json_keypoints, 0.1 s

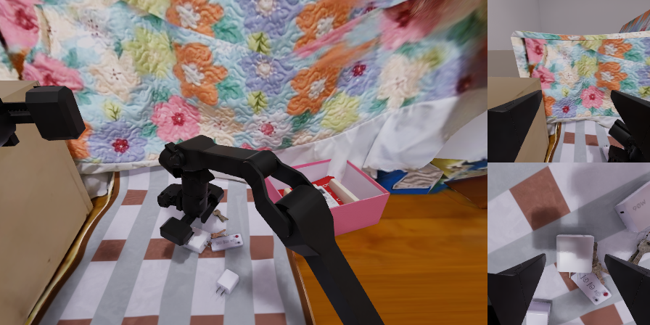R 352 88 53, 5 11 -99, 89 -46 0, 75. L 246 271 445, 100 9 4, 9 -100 -1, 86. Camera -121 -22 569, 84 -2 -55, -3 -100 0
{"right": {"points": [346.1, 75.3, 172.4, 310.2, 110.0, 53.4, 394.7, 66.3, 53.1]}, "left": {"points": [126.9, 259.7, 440.8, 251.2, 218.0, 444.7, 241.4, 323.5, 445.5]}}

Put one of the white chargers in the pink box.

{"right": {"points": [346.3, 75.2, 172.3, 310.4, 109.9, 53.3, 394.8, 66.1, 53.0]}, "left": {"points": [130.5, 260.0, 440.1, 254.7, 217.8, 442.2, 245.4, 323.4, 442.6]}}
